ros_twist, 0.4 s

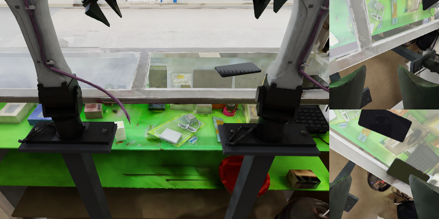R 304 -289 476, 35 23 -91, 60 -80 3, 87. L 305 176 455, 29 -56 -77, -8 -82 57, 48. Camera -415 -5 661, 78 3 -62, 3 -100 -1

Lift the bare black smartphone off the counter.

right_twist: {linear: {x: 0.027, y: 0.005, z: -0.057}, angular: {x: -0.04, y: 0.04, z: 0.48}}
right_gripper: {position: 0.087}
left_twist: {linear: {x: 0.024, y: -0.092, z: -0.067}, angular: {x: -0.46, y: 0.14, z: -0.12}}
left_gripper: {position: 0.048}
